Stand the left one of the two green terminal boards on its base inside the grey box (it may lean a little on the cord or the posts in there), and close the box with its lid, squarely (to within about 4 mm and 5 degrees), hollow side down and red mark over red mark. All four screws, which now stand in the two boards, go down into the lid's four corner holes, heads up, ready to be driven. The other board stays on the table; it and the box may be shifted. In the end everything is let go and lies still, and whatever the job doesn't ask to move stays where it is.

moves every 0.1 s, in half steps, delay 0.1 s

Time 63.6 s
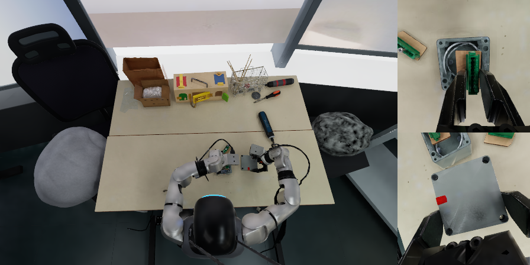C565 R563742320448585501506503600075e584697274 L531745315529596499503498400015e483697295

L502506504
hold
hold
hold
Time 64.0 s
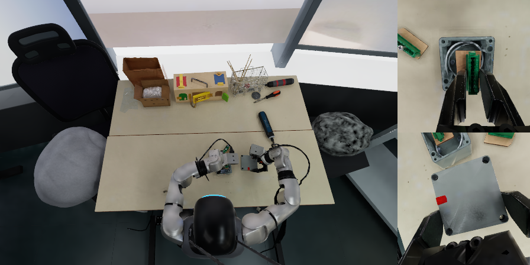C565 R563742320448585501506503600075e584697274 L531746316529596499505498400015e484698294

hold
hold
hold
hold
L497506500
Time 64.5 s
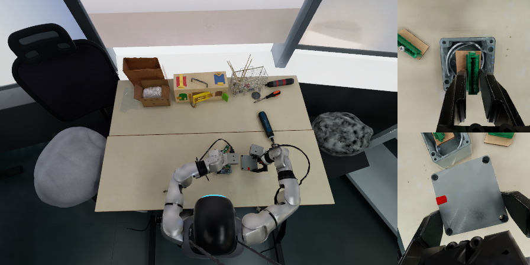C565 R563742320448585501506503600075e584697274 L531746316529596500505498400015e484698294

L494512501
L494514501
L493512502499502502500
L496514502
L495516504
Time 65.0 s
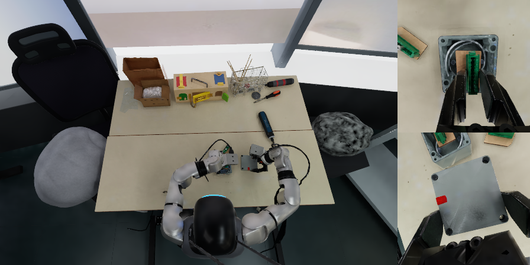C565 R563742320448585501506503600075e584697274 L530748317529596500504499400015e483700294

L497516500
L499514502
L499516502
L498514503
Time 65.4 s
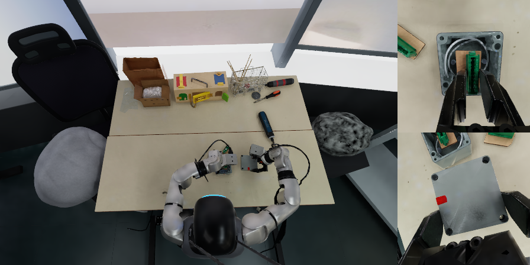C565 R563742320448585501506503600075e584697274 L530751317529596499504498400015e483701294

L498514503
L499516502
L500516500
L500514500
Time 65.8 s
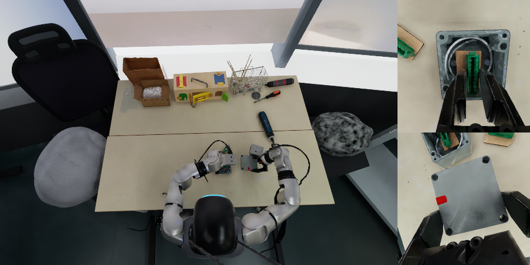C565 R563742320448585501506503600075e584697274 L529754317529596499504498400015e484702293

L499514502
L498514499
L498514499
L498516499
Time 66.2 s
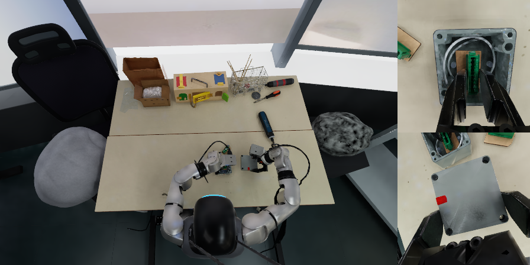C565 R563742320448585501506503600075e584697274 L529756317529596499504498400015e484703293

L500512500
L498508499
L500500500
hold
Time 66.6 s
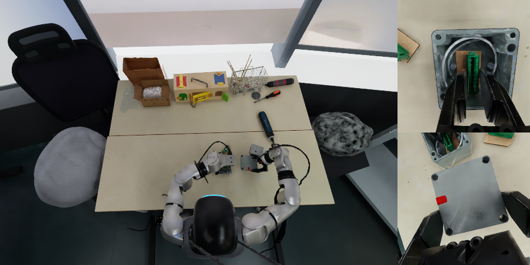C565 R563742320448585501506503600075e584697274 L530757318529596499504498400015e484704293

hold
hold
hold
L498500499500500500514
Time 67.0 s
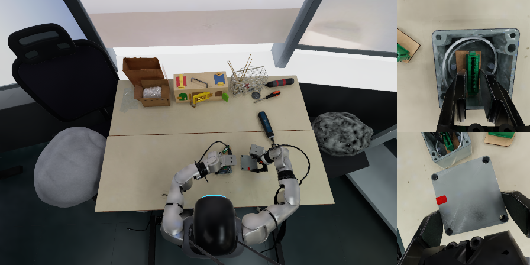C565 R563742320448585501506503600075e584697274 L530756318529596499504498400015e484704293

L498500499500500500511
L501498498498500499506
L500500500
hold
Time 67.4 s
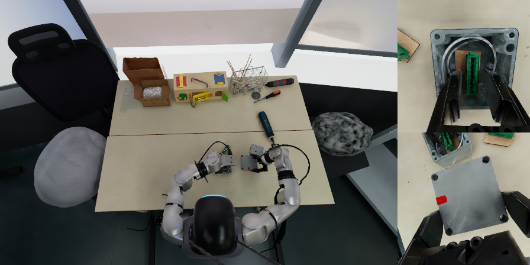C565 R563742320448585501506503600075e584697274 L529757318528596499504498400025e484704293

hold
L500482500
L500468500
L501444498
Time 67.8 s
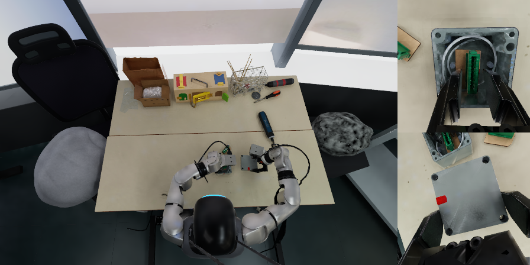C565 R563742320448585501506503600075e584697274 L529755318528596500504499400025e484703293

L504430498
L495436496501500493500
L485450493500500487500
L456462491500500470500
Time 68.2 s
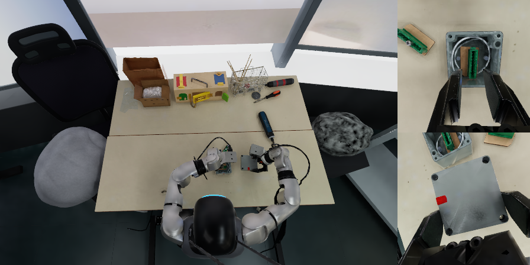C565 R563742320448585501506503600075e584697274 L528745319530595501505500400025e480698294

L437468489501502456500
L430468489504502445500
L444458487508506443500
L463460492510506455500
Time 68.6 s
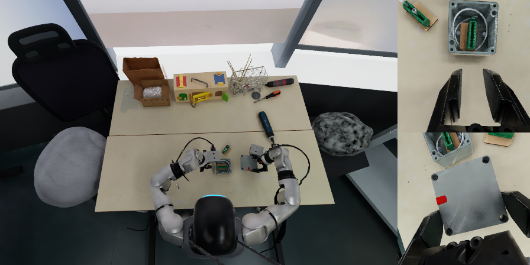C565 R563742320448585501506503600075e584697274 L513742318550586502509497400025e460703290

L477464497510506465500
L497474498506506479500
L500482500504504488500
L506488499502502494500
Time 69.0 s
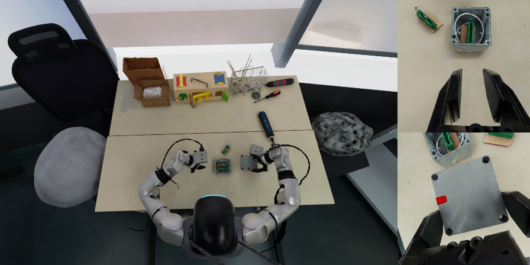C565 R563742320448585501506503600075e584697274 L508738317565576504506500400025e449706283

L503492500
L503494500
L503496500
hold
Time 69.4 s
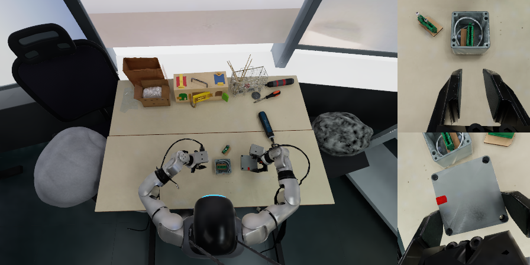C565 R563742320448585501506503600075e584697274 L508738317566575504506500400025e449706283

hold
hold
R486500499
R473500499500498500490
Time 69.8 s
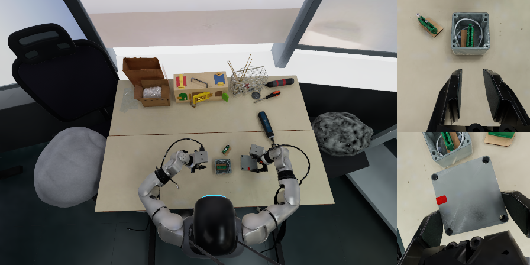C565 R562742320448585501507503600075e584697274 L509737317566575504506500400025e449706283

R443502499500492500490
R421502497499490502490
R397500496502488501490
R390500496500488500490
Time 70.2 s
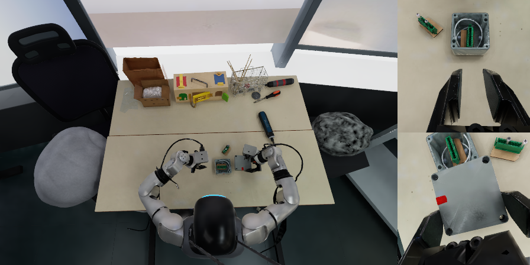C565 R553742320448585500503502600075e583698275 L509737317566575504506500400025e449706283

R401502494500488500490
R415502495500490500490
R441504498501492498490e479498524
R454504500501494498490e483496519
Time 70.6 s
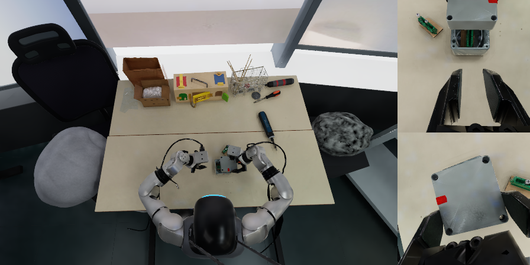C565 R536742319447585496497503600075e579699280 L509737317566575504506500400025e449706283

R474514498
R481520495
R490512497
R491506498
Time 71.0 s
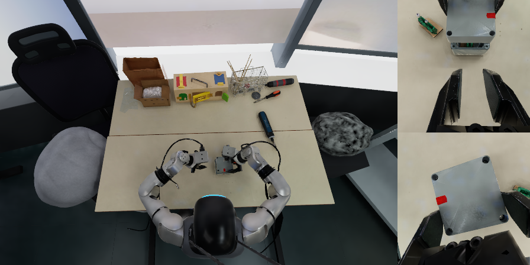C565 R533744319448585495495502600075e577699282 L509737317566575504506500400025e449706283

R496502499
R496502499
R496502499
R494502501
R496502499
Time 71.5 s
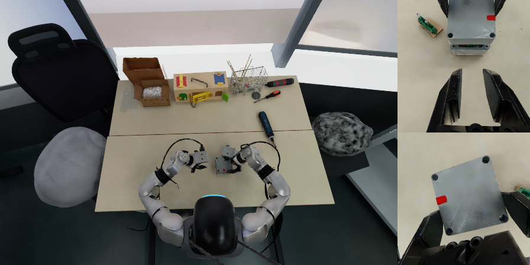C565 R532744319448585495495503600075e577699282 L509737317566575504506500400025e449706283

hold
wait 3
R500500500
R503502502502500501490
R503506502
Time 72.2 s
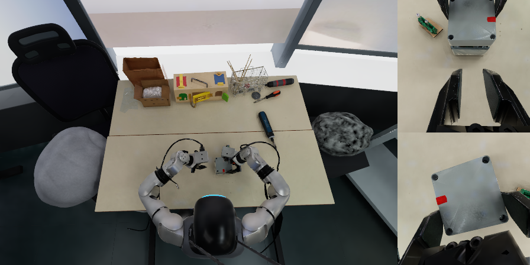C565 R532745319447585495494503600075e577700282 L509737317566575504506500400025e449706283

R503508502
R505508504
R502510504
R502512504
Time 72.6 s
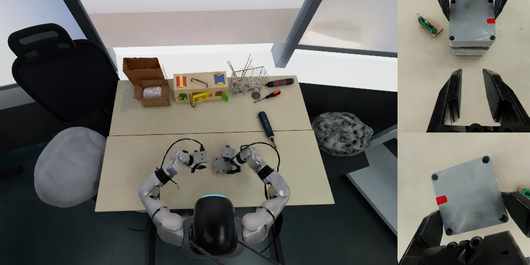C565 R532746319447585495494502600075e577701281 L509737317566575504506500400025e449706283

R500516503
R502512501
R502506501
R504502501
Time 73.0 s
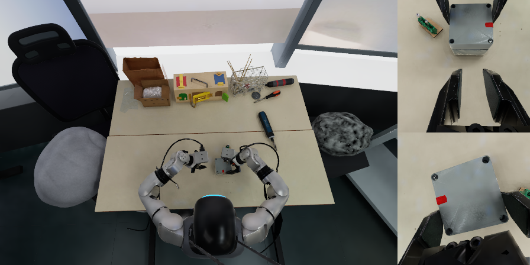C565 R531748319447584495494502600075e576701281 L509737317566575504506500400025e449706283

R503502500
R503502500
R503502500
R503502500
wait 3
R503498502500498500490
R502498504
R500498503502500501490
R496496502502504501490
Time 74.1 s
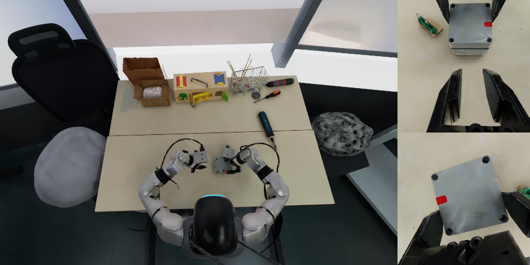C565 R532748319447585496494502600075e576702281 L509737317566575504506500400025e449706283

R496496499
R497496498500506500490
R498496496502502501490
R498498496500498503490
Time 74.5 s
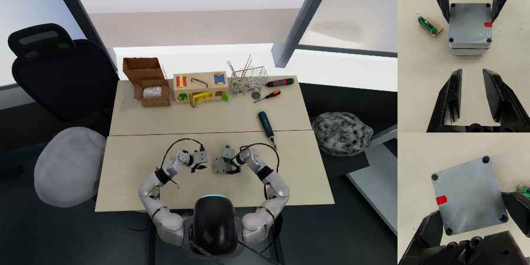C565 R532748319448585497496501600075e577701281 L509737317566575504506500400025e449706283

R497498500500494503490
R498496503499492502490
R498500503499498502490
R496500502500502500490
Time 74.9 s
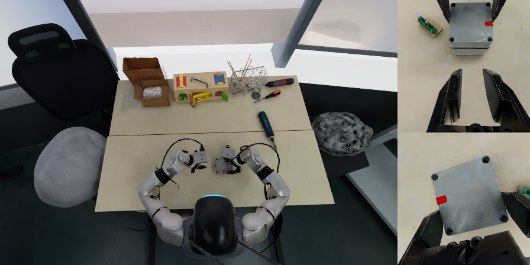C565 R532748319447585496494501600075e577701281 L509737317566575504506500400025e449706283

hold
R496500499
hold
hold
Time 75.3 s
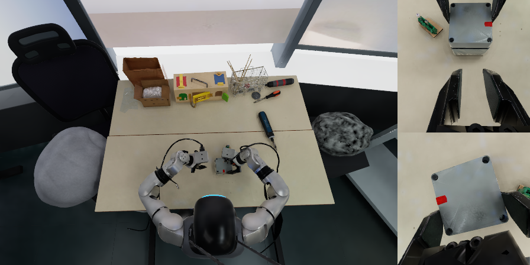C565 R532748319447585496495501600075e577701281 L509737317566575504506500400025e449706283

hold
hold
R498500499502498501490
hold
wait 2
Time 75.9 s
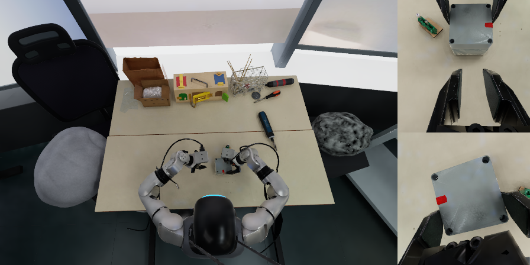C565 R532748319447585496494501600075e577702281 L509737317566575504506500400025e449706283

hold
R502500501500500500514
R502500501500500500506
R502500501500500500505
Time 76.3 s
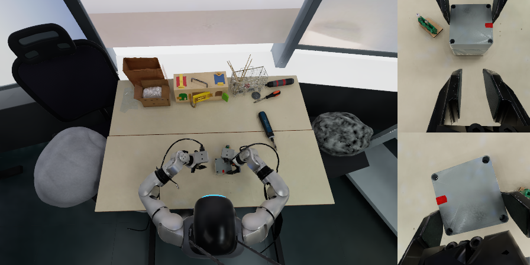C565 R532748319447585496494501600076e577702281 L509737317566575504506500400025e449706283

hold
hold
hold
R507488501
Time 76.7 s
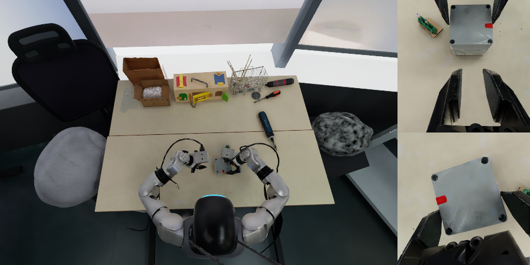C565 R532748319447585496494501600079e577701281 L509737317566575504506500400025e449706283

R514476501
R522460502
R522450502
R516462512499510507500
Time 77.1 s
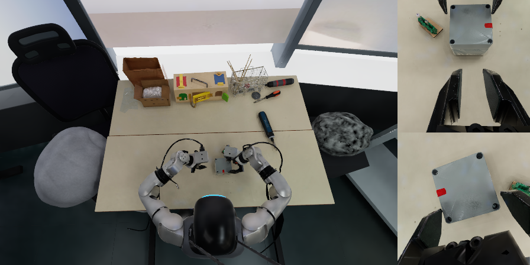C565 R535744320448585497495500600079e578699280 L509737317566575504506500400025e449706283

R512480524501520511500
R515496552503544520500
R522506573504562524500
R524508580503566525500
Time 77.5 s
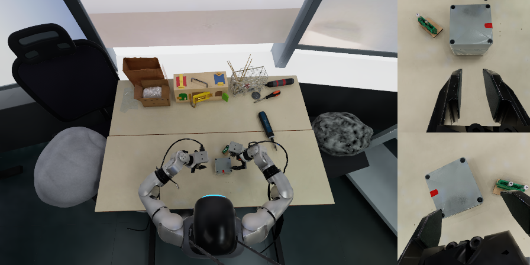C565 R539741327441580511517499599079e579699280 L509737317566575504506500400025e449706283

R521506577503562525500
R518504559503548520500
R514504541502534514500
R507502521499518507500
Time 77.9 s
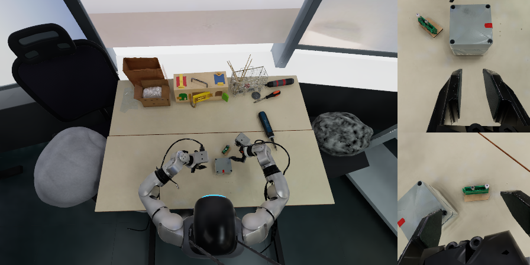C565 R542742338439573530544500590079e577702280 L509737317566575504506500400025e449706283

R499500507499508504500
R497500500
R496500499
R495500496
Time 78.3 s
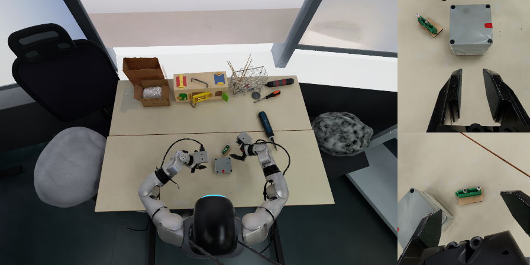C565 R543742340439572534549501587079e577703281 L509737317566575504506500400025e449706283

R495500496
R495500496
hold
hold
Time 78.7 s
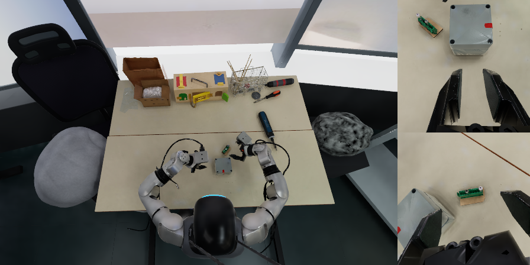C565 R542742340439572533549501587079e577703281 L509737317566575504506500400025e449706283

hold
hold
R498508503500500500460
R494514505500500500460
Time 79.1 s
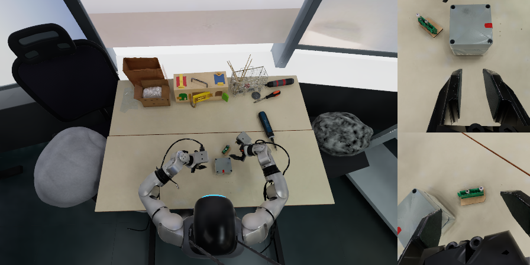C565 R542742340438572533549502587065e576703281 L509737317566575504506500400025e449706283

R491520505500500500460
R491522505500500497470
R491524505500500497483
R491526505500500497494
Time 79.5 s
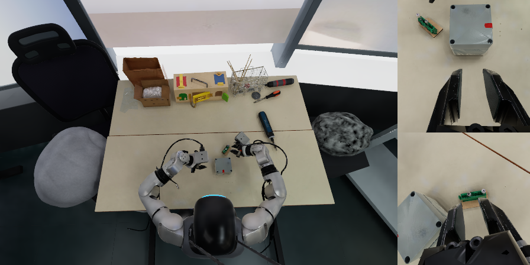C565 R540745340438571533549503587019e575704281 L509737317566575504506500400025e449706283

R488524506
R489526507
R485530509
R483532512
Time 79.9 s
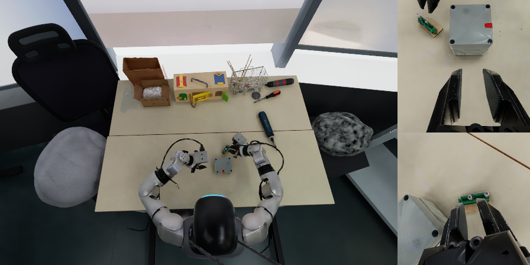C565 R537749341437571533549503587016e572706283 L509737317566575504506500400025e449706283

R483530512
R485524513
R491514511
R497506508
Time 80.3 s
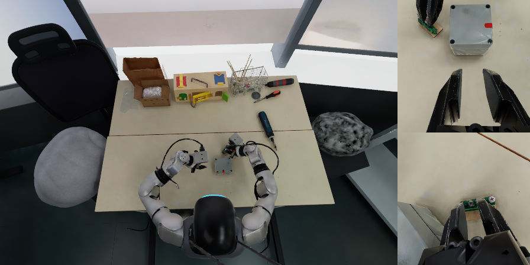C565 R534754343438571533550504587016e568708284 L509737317566575504506500400025e449706283

hold
hold
hold
hold
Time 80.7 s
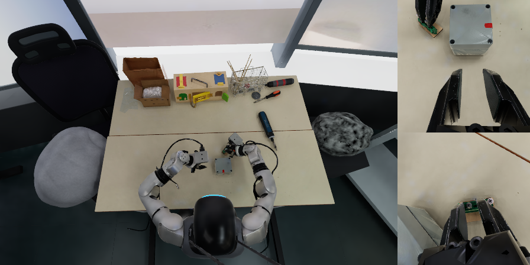C565 R534754343438571533550502587016e568708285 L509737317566575504506500400025e449706283

hold
hold
hold
R500500500500500500490
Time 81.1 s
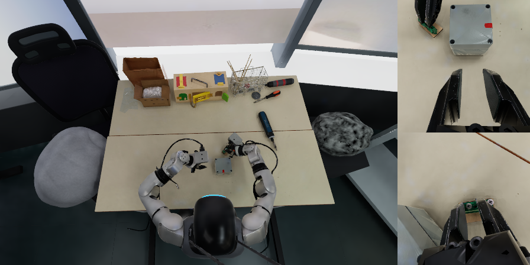C565 R534754344439572533549502587016e567708285 L509737317566575504506500400025e449706283

R500500500500500500490
hold
hold
hold
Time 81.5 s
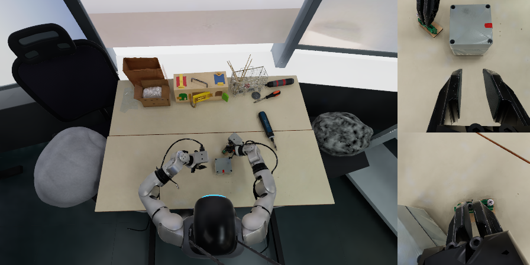C565 R534754344439572533549502587006e567708285 L509737317566575504506500400025e449706283

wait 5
R500494500 L506500499500500497494
R500486500 L512502501499500494494
R498480499 L526504502501500488488
R503476500 L536506505502500484489
R500462500 L549506505502500478493
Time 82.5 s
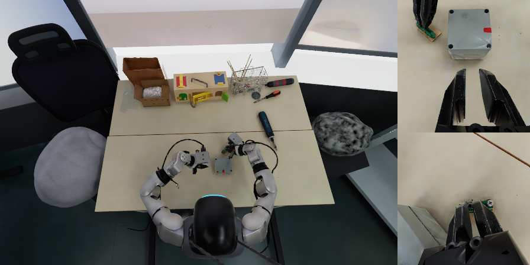C565 R534752343439572533549501587006e568707285 L512738317569572503505499400014e451708283

R500448500 L555506507502498474500
R499434494 L552506508504498475500
R499428489 L547506508504498478500
R499440466 L537504508503500482500
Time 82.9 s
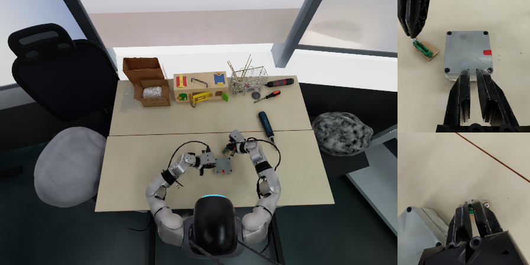C565 R535744344440573534549500587006e571704284 L521740317579561503505498400009e455714283

R499458446 L529504505504500485500
R501478417 L518506506503498492500
R502488400 L513510503502500494500
R499486393 L506514502
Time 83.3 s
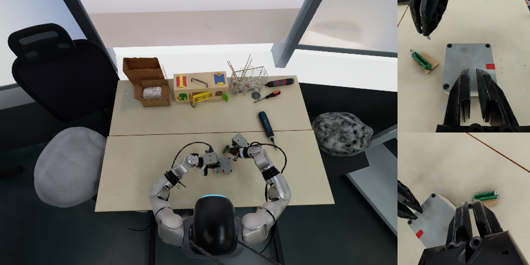C565 R537738333440573533550501587006e579702278 L526741317584554504506498400009e457717282

R497484396504498505500 L503516500
R496484416 L502516497
R496484434 L504514495
R495492464 L502512497
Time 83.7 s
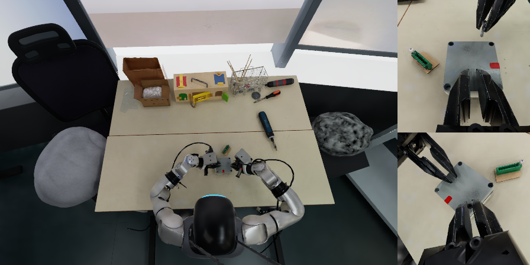C565 R538738314439572533549502587006e588701264 L526743318585553505506498400009e458718282

R496504482 L502512497
R498504496 L502508497
R502504497 L504504495
R502504497 L502504494
